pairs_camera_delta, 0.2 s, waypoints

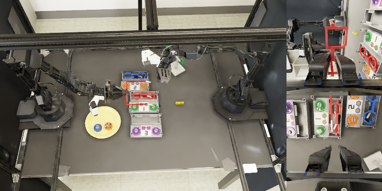R 72 -82 1219, -27 52 81, -4 -85 53, 17. L -81 -12 1182, 99 9 6, -10 53 84, 7. Camera 1175, 0 -52 -86

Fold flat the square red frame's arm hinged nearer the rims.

R: position x=-39 y=-22 z=-8 rotation rx=+0.3 ry=-3.7 rz=+1.1 grip=+1 | L: position x=+0 y=+0 z=+0 grip=-7
